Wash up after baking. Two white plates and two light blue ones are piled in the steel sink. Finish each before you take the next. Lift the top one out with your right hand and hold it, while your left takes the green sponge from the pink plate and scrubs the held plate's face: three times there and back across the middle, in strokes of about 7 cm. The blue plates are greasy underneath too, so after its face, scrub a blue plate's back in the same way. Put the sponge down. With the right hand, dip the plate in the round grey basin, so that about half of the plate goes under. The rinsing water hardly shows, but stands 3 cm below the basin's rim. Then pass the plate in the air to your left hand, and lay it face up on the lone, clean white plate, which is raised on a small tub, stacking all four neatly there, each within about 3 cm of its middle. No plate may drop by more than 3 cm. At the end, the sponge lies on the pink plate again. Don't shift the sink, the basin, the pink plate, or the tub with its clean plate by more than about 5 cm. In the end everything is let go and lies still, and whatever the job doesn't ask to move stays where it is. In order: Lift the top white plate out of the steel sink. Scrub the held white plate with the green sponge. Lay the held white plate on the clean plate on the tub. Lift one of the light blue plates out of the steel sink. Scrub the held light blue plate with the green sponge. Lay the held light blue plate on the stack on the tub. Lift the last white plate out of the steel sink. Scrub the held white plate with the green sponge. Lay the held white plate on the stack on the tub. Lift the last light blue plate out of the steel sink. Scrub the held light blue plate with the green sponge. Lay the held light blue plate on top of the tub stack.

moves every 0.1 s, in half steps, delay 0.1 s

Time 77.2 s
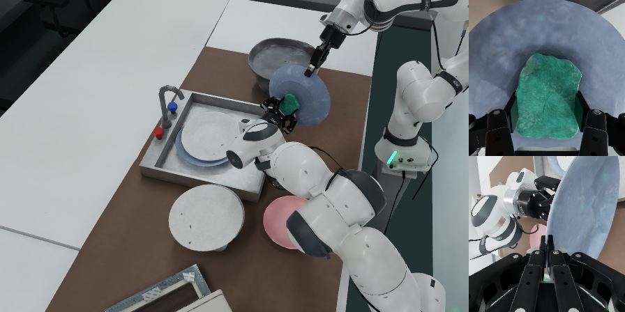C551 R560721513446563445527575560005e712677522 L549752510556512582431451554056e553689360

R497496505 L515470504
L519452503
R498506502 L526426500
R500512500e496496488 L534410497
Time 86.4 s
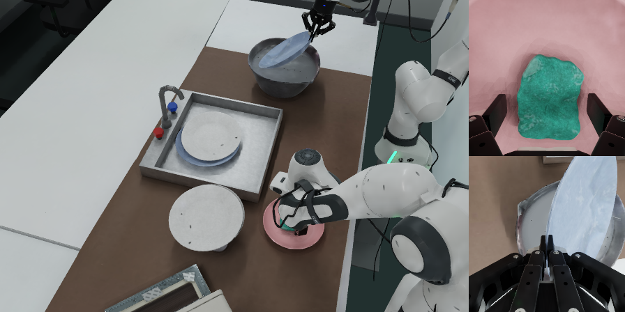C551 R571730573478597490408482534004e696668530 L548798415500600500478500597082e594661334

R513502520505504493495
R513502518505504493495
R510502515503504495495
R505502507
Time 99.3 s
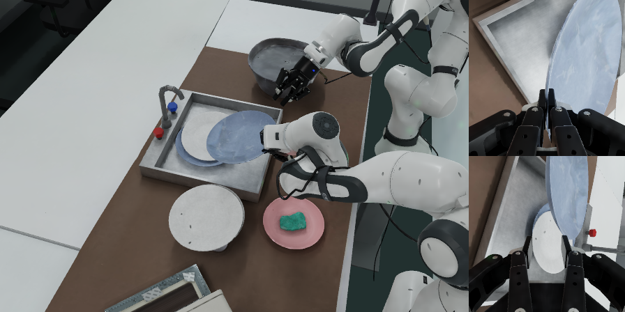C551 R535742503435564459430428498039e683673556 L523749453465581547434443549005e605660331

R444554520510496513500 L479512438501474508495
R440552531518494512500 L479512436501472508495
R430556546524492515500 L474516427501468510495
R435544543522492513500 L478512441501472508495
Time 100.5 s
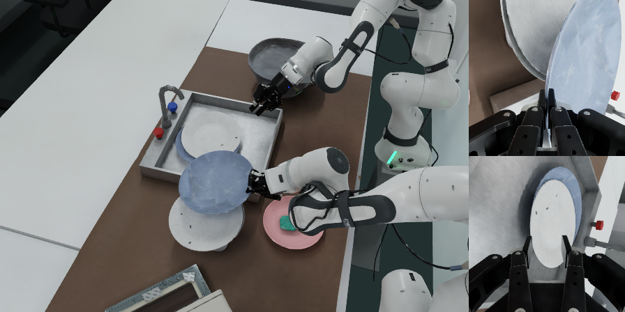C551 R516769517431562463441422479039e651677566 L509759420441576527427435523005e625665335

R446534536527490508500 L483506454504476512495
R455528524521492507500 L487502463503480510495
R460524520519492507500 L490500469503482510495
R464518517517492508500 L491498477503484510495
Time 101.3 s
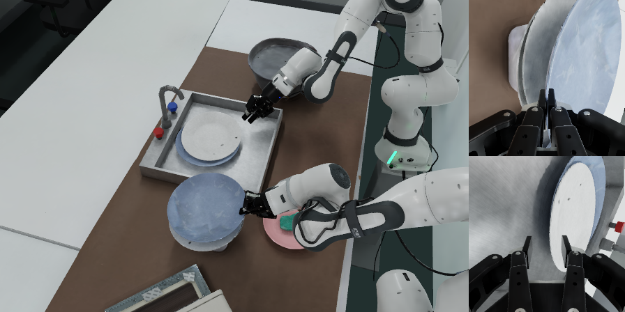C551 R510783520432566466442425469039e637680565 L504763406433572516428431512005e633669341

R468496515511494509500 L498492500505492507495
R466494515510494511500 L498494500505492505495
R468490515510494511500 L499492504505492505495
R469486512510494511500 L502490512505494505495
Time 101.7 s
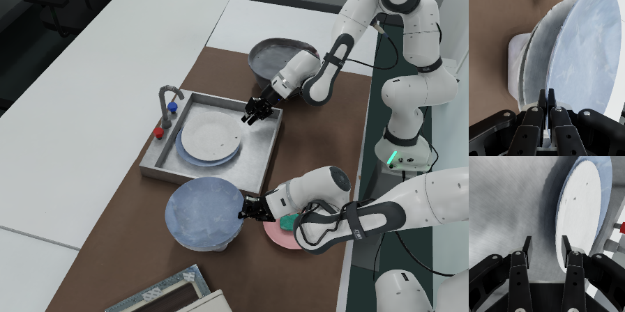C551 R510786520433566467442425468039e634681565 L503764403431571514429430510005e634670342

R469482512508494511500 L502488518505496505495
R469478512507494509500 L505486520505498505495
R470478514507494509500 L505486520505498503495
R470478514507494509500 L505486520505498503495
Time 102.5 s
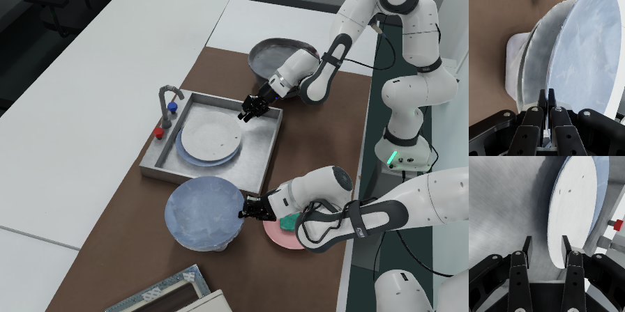C551 R506783522430565469446424464039e633681565 L504763404430570513431428507005e636672343

R501504496 L499498506
R502504498
hold
hold
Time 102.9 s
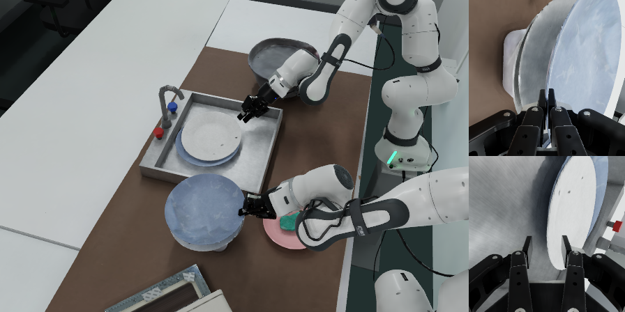C551 R506784522430564468446424464039e633682566 L504762405429569514431428507005e637672343

hold
hold
hold
hold
hold
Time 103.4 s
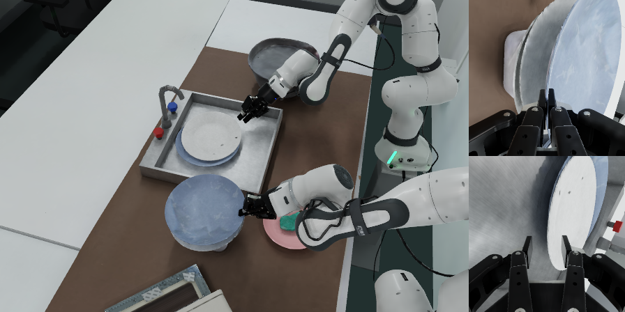C551 R506784522430564468446424464039e633682566 L504762405429569513431428507005e637672343

hold
L500510502
L503518504
L503526506
L505534509
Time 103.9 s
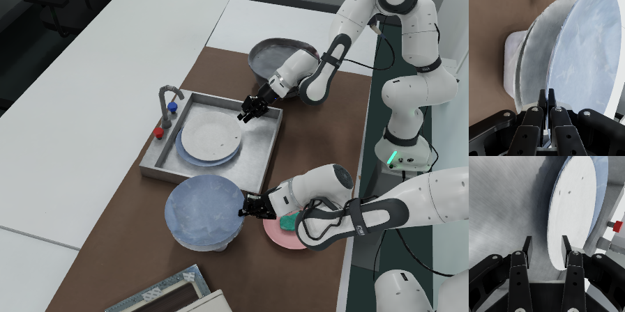C551 R506784522430564468446424464039e633682566 L504763404429569513431428507005e636672344

L506538511504502499495
L506536513
L504528512
L505522507
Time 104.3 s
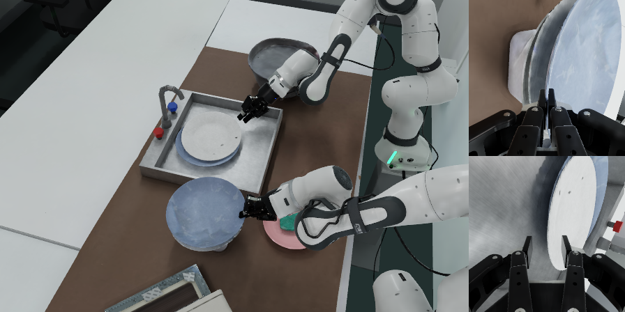C551 R506784522430564468446424464039e633682566 L504766405429569512431428507005e636673346

L505516505
L505514505
L505512505504504499514
L505512505504504499506
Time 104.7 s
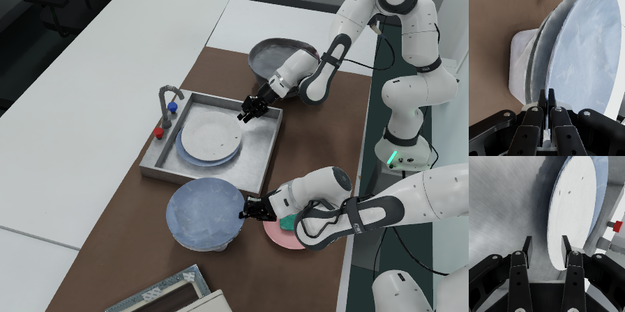C551 R506784522430564468446424464039e633682566 L504767405429569512431428507005e636673347

L505512503504502499506
L504512499
L504510497
L502506498
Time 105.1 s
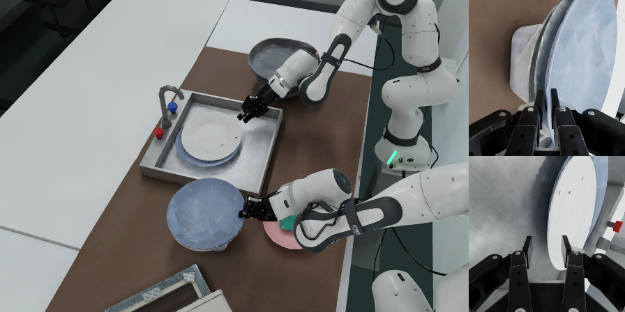C551 R506784522430564468446424464039e633682566 L504768406429569514431428506011e635673347

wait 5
L500496498
L498496498
R490508497 L504490497
R477516493 L510486497
R470522490 L516478496500500500505
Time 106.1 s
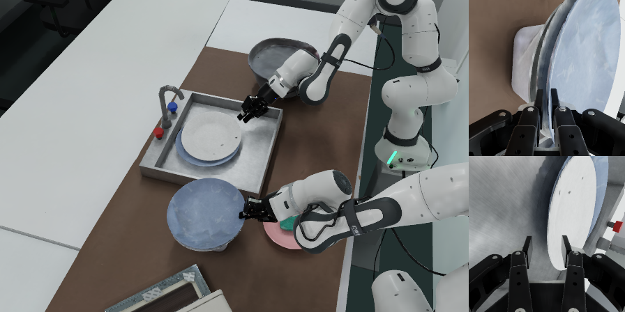C551 R506784522431564468446424464039e632682566 L505769406429569515431428506011e634672347

R466526489 L523470493500500500505
R468526488 L545456490493506495505
R468524490 L565442485489512491500
R475518493 L556448484487512494500
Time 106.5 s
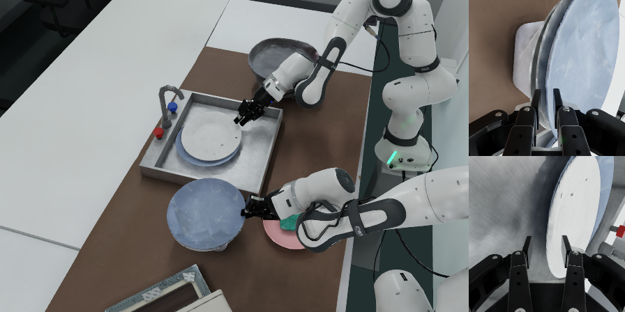C551 R502787520432566468446425461039e628683564 L508766407431571516429430507016e636671343

R481512497496504503500 L549468487482520490500
R488510500494504503500 L540490486478528487500
R492508501494506503500 L535506487473534482500
R492508503494506503500 L533520493470538476500
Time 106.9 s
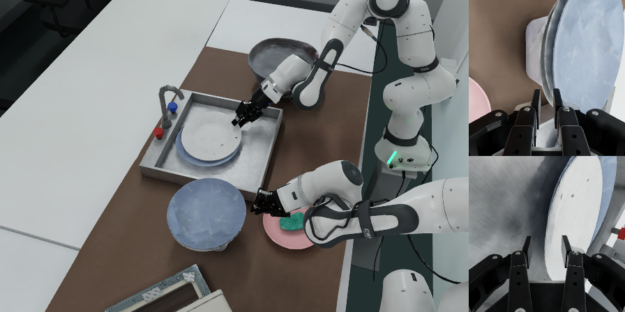C551 R501788519432566468446426461039e625684563 L514762407437576517427435518016e637669332

R492506501494506503500 L537534503472542470500
R494506497494504503500 L538540513471544468500
R494506497496502503460 L537542521471546466500
R495504497498500502460 L538540525473548465500
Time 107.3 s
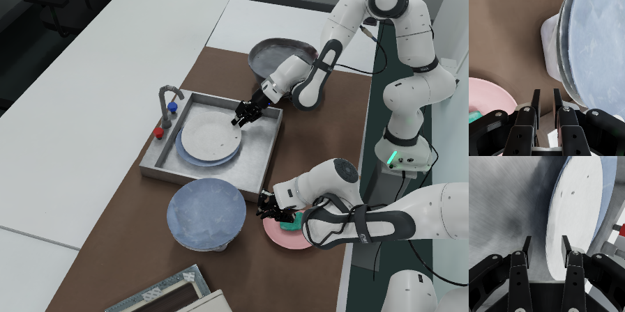C551 R500788520431565469445425463038e625684563 L519766405449584517425447540016e631666325

R496502501498498502462 L540538527473548467540
R496500501500498502479 L544538528474548469540
R500488502497498506488 L548538528476550469540
R500474502493498511489 L552538527476550471540
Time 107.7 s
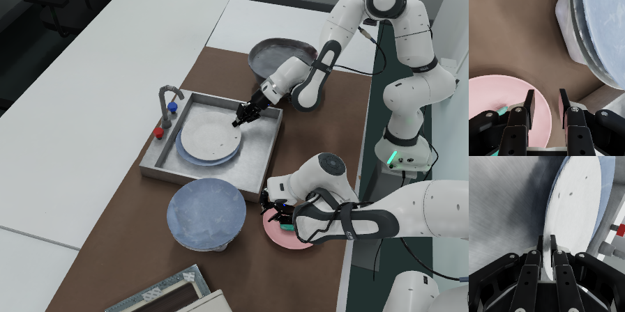C551 R499788519430564468447423464011e624686565 L525772408464592514430463561034e622662323

R500460502490498516489 L556536527478552471540
R502448502487498520490 L558536526480552471530
R504440499487496524490 L562536528480552471518
R508438497485496524491 L567536529482552470506
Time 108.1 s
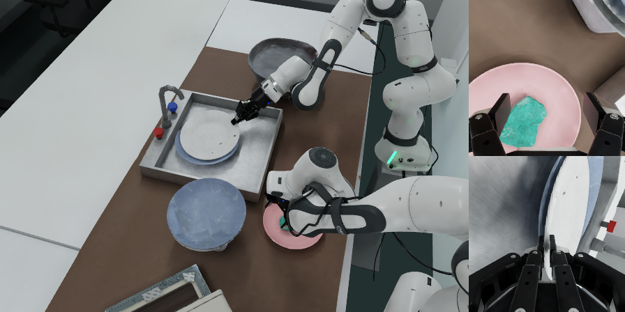C551 R498784519426558466452419467008e625689568 L532778410477597510444478580078e614660324

R509454495490496518492 L564534527484550472500
R511468494494496513493 L558528526486546474500
R513478492497496508493 L549524521489540477500
R513480490499496506493 L537514517491528481500
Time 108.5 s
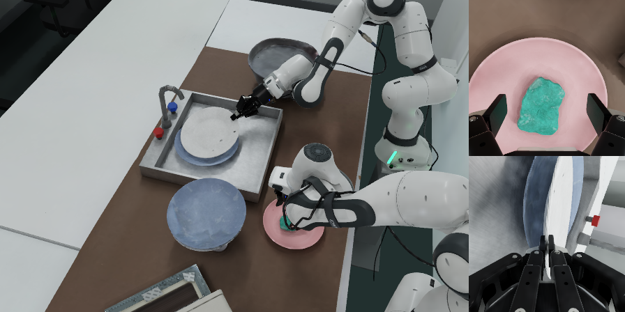C551 R497780520422551463458414471006e628694574 L540783413487599506461489592081e608660326

R513482490 L532510516494524483500
R515482490 L530508512494522485500
R515486490 L530506512494522485500
R513492492 L530506512494520485500
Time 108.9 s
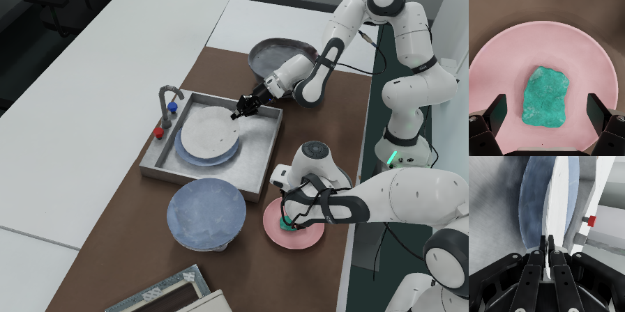C551 R498779520421549463460413470006e629694575 L543785414492600504470494595081e605660327

R507494495 L528506512494520485500
R503496495 L528508512494520485500
L526508511494518485500
L521504509496514486500
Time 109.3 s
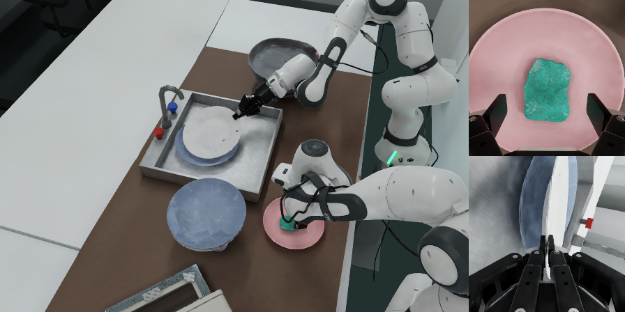C551 R499778519422549462461413469006e631694576 L546787415495600502477497597081e604660328

L517500508496510488500
L513498506497508490500
L513496506497508490500
L513496506499508492500
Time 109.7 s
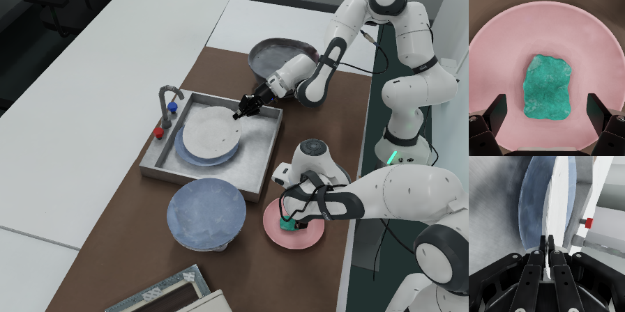C551 R499777519422549462461413470006e631694576 L547787415496600501479498598081e602660329

L513496506499508492500
L511498505499504492500
L506498503499502494500
hold
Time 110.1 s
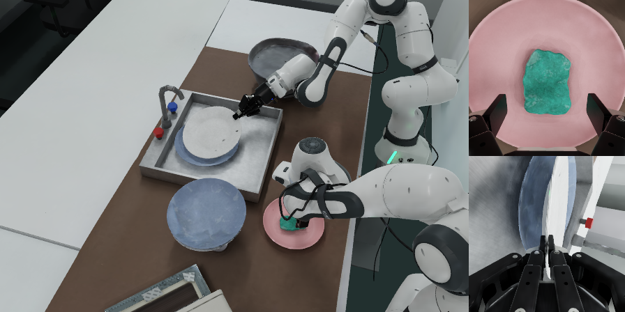C551 R499777519422549462461413470006e631694576 L548787416499600500482500598081e602660329

hold
hold
hold
hold
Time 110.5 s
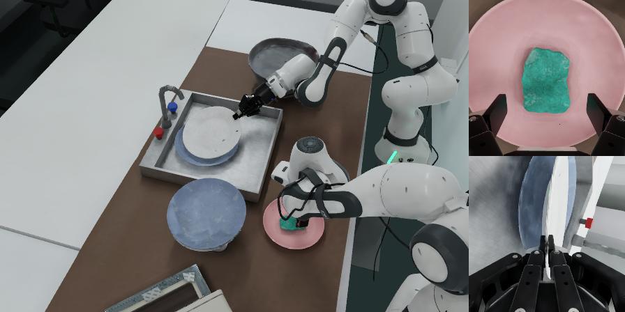C551 R499777518421549462461413470006e631694575 L548787416501600500482500598081e601660330

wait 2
R498502502
R499502504
R499472504 L500522498
R498442502 L500544498
R500442502 L500544498
R516434496508496497494 L498560498
R533434487511494494494 L496570499
R553438472519490493494 L494558497
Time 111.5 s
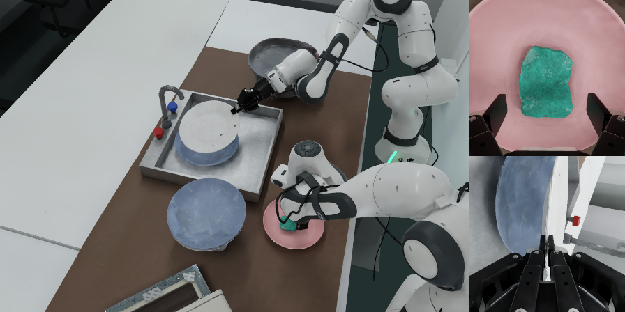C551 R497768517420546461463412471006e633690573 L549792417503600500482500598081e598660332

R571446460523486491494 L493540495499500506500
R567476471521490491494 L491522495499498506500
R570486468523488489494 L487510496499498508500
R574488463525488490494 L487506496499498510500
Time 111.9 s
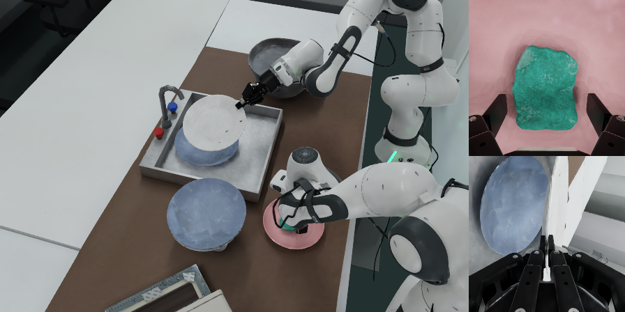C551 R503757512422549460466414462006e641681568 L550797417505600500483501598081e594661334

R561494471519490491494 L487504496499498510500
R564490467521488491494 L491506495499498508500
R565490463523486491494 L495506495
R555496472519488491494 L499504494
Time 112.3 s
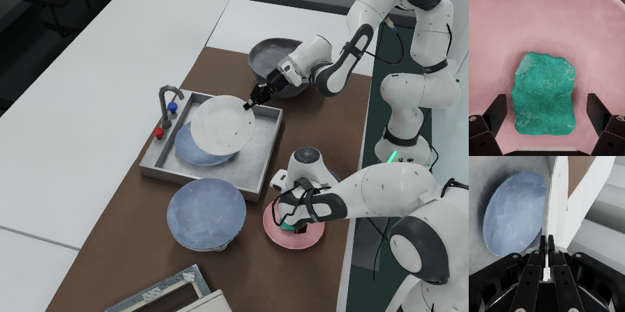C551 R510752505425553460468418452006e648674562 L548798417501600500482500598081e594661335

R558492468519486491494 L499502496
R561490461521484489494
R552496469515486490494
R556490464517484490494
